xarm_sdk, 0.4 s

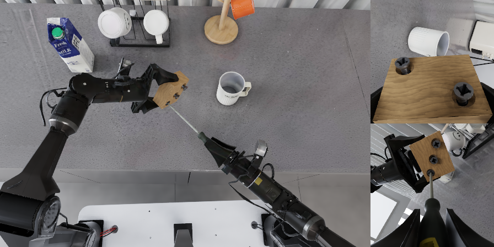R 222 -86 159, 69 72 -2, 37 -38 -85, 27. L 371 40 187, 24 -82 -52, 33 -43 84, 88. Camera 66 1 789, 33 -2 -94, -3 -100 1
right.set_servo_cartesian([222.4, -86.0, 159.3, -91.3, -32.1, -42.9])
right.set_gripper_position(231)
left.set_servo_cartesian([371.4, 40.5, 187.4, 121.5, 9.6, 22.4])
left.set_gripper_position(752)

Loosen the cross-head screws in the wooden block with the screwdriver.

right.set_servo_cartesian([223.8, -86.5, 160.6, -248.5, -88.9, 113.5])
right.set_gripper_position(0)
left.set_servo_cartesian([362.1, 29.9, 188.5, 121.0, 10.7, 20.3])
left.set_gripper_position(402)
